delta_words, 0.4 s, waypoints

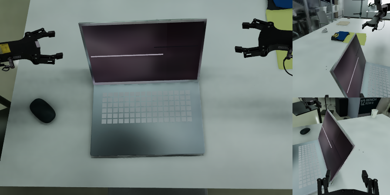R 235 622 385, -87 36 33, 35 -1 94, 69. L -277 634 381, 85 38 37, 40 -1 -92, 68. Camera 864, -4 94 34, 100 4 0

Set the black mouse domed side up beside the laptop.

R right 16 down 1 near 2 tipaway 0 open 2 L left 6 up 6 near 3 tipaway 0 open 3
